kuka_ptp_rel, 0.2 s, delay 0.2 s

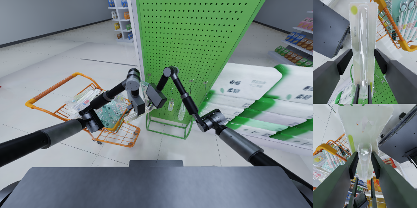R joints 154 -103 -116 -62 45 113 103, 542 50 843, -10 39 -92, -84 -53 -13, 21. L joints -139 -93 152 -103 -50 130 153, 487 136 856, -2 13 -99, 84 54 5, 40. Torso joints 416. Base. Camera 145 0 1358, 64 0 -77, 0 -100 0

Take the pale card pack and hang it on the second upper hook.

R: PTP_REL {A1 0.05, A2 -0.04, A3 -0.04, A4 0.00, A5 0.00, A6 0.49, A7 0.00}
R: GRIP(14.9)
L: PTP_REL {A1 -1.08, A2 -0.10, A3 -2.79, A4 0.14, A5 -1.77, A6 -0.54, A7 1.26}
L: GRIP(48.3)
